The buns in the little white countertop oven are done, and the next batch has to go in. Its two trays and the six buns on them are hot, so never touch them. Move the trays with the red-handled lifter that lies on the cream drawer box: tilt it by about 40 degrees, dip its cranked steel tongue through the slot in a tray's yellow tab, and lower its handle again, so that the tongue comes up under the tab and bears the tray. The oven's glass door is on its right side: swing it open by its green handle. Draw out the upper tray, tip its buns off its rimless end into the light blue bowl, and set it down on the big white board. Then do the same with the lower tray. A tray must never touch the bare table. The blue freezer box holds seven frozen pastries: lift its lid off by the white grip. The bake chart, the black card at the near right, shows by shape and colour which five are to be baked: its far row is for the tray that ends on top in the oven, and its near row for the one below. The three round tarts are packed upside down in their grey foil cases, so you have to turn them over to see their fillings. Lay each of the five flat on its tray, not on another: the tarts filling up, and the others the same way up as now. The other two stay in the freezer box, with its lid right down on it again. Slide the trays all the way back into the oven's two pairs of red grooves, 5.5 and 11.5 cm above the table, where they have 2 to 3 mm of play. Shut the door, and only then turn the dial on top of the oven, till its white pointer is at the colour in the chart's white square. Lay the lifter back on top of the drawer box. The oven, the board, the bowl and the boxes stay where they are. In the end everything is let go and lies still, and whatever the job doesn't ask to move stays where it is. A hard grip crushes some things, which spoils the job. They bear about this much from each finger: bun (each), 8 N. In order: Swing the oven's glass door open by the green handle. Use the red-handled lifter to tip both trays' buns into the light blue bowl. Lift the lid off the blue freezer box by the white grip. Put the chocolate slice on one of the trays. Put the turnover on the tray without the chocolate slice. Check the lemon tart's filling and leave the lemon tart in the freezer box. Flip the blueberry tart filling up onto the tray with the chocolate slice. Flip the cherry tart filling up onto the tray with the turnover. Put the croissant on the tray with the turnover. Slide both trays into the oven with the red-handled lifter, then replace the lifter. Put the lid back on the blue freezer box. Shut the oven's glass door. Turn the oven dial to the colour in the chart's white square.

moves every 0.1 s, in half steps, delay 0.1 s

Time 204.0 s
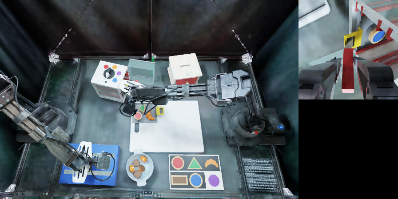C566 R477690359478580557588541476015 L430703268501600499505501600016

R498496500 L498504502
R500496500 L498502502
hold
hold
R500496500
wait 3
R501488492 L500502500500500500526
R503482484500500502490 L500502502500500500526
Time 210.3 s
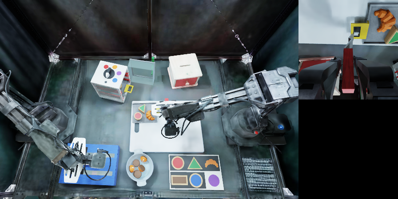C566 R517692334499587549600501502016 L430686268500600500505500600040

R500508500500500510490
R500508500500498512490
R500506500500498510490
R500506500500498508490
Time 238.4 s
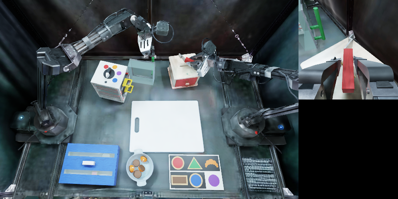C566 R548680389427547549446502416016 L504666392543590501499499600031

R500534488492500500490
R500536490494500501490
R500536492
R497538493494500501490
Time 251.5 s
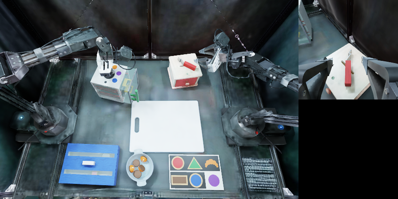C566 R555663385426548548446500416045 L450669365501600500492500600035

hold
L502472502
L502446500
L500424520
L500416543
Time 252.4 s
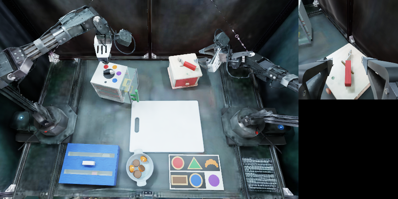C566 R555663385426548548446500416045 L451654374501600500492500600035

L498492524
L498492520
L496492520
L497494516
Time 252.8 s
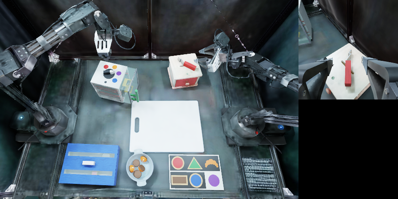C566 R555663385426548548446500416045 L451653378501600500492500600035

L499492516
L497494514
L496496509
L497498504
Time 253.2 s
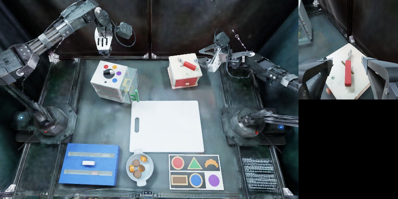C566 R555663385426548548446500416045 L451652380501600500492500600035

L496498501
L495498503
hold
L496498501
hold
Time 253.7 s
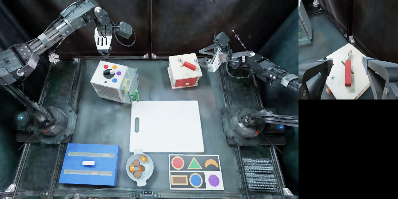C566 R555663385426548548446500416045 L451652381501600500492500600035

hold
hold
hold
hold
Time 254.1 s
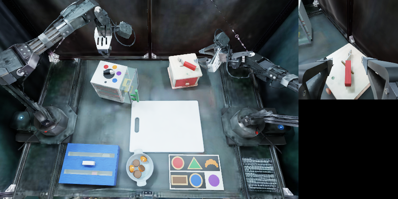C566 R555663385426548548446500416045 L451652381501600500492500600035

hold
hold
hold
hold
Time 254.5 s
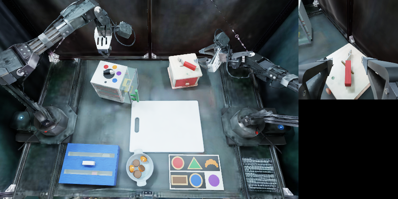C566 R555663385426548548446500416045 L451652381501600500492500600035

hold
hold
hold
hold
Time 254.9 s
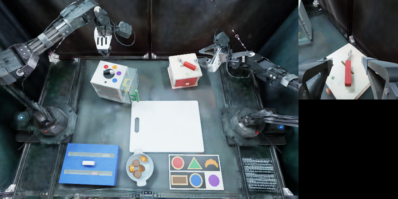C566 R555663385426548548446500416045 L451652381501600500492500600035

done
